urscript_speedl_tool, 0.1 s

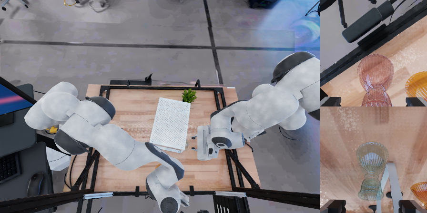R 245 931 204, -70 71 8, -10 1 -99, 53. L 105 959 -32, 15 97 21, -82 0 57, 65. Camera 1050, 4 90 44, 100 -4 0

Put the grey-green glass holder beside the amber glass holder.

speedl(in_tool([0.001, -0.004, 0.085, 0.00, 0.00, 0.00]), a=5) # right
rq_move(77) # right
speedl(in_tool([-0.006, 0.005, -0.019, 0.00, 0.00, 0.00]), a=5) # left
rq_move(30) # left
